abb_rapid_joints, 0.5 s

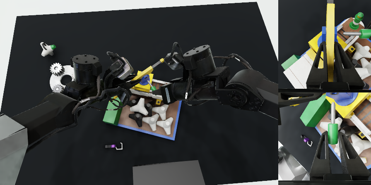R joints 40 101 -97 29 7 15, 391 -25 171, 24 64 -73, 40 -75 -53, 13. L joints -33 100 -79 -5 -20 30, 437 35 173, 41 -77 -49, -88 -47 0, 10. Camera 230 41 677, 30 -2 -95, -7 -100 0
T_ROB_R: MoveAbsJ [40.3,100.8,-97.4,28.6,7.2,15.1], vmax, fine, tool0;
T_ROB_R: g_MoveTo 13.2;
T_ROB_L: MoveAbsJ [-32.8,99.8,-79.1,-5.3,-20.3,29.8], vmax, fine, tool0;
T_ROB_L: g_MoveTo 9.9;

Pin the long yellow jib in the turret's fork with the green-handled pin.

T_ROB_R: MoveAbsJ [39.2,102.3,-99.7,29.2,9.3,15.1], vmax, fine, tool0;
T_ROB_R: g_MoveTo 0.0;
T_ROB_L: g_MoveTo 0.0;
